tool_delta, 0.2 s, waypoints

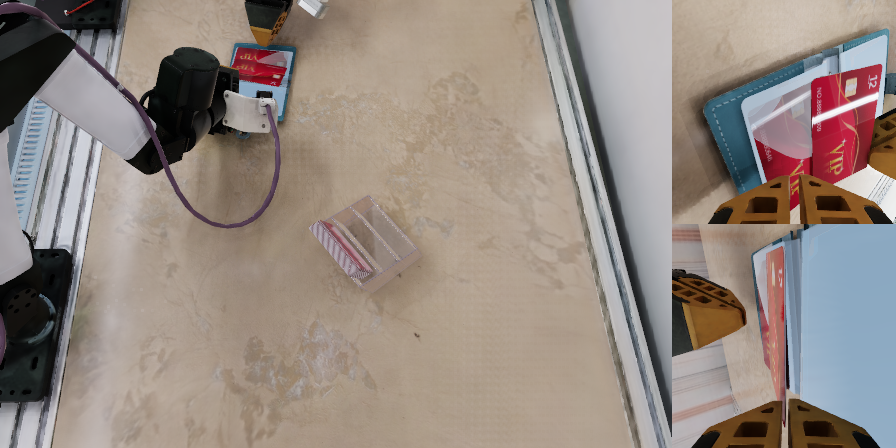R -157 718 603, 24 48 85, -14 88 -46, 0. L -112 719 690, -17 74 -65, -19 -67 -72, 0. Camera 753, 1 90 44, 100 -1 0

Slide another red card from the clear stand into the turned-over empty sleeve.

R500500500500500500499 L496493516499498501500
